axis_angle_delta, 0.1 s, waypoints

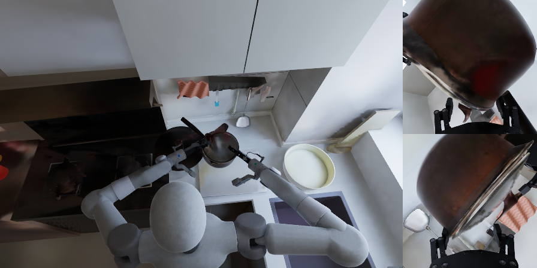R 433 -257 202, 80 44 -41, 0 67 74, 71. L 494 -101 205, 48 -87 -11, 58 41 -71, 71. Camera -82 -50 1224, 53 -3 -85, -9 -100 -2

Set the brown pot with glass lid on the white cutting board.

right position: -2.9 -2.7 -1.5; rotation: 0.41 -0.77 -0.48 2.0; gripper: 7.0
left position: -3.7 -6.7 -1.8; rotation: -0.22 0.03 -0.97 6.7
